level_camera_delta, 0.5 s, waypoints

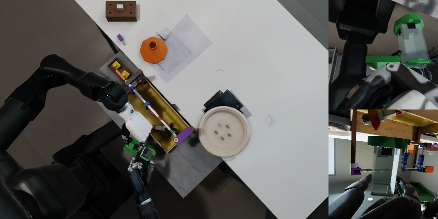R -68 979 -76, 44 22 87, -90 10 43, 40, tips -14 80 179, -17 138 189, -23 87 125, -40 84 125, -57 84 116. L -118 934 -44, -35 60 -72, 90 -2 -44, 16, tips 21 100 169, 22 143 173, 26 104 118, 46 107 114, 62 108 107. Camera 1102, 0 100 10, 100 0 0

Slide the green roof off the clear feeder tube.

R620563463504508499460t500500500 L498500502500500500484
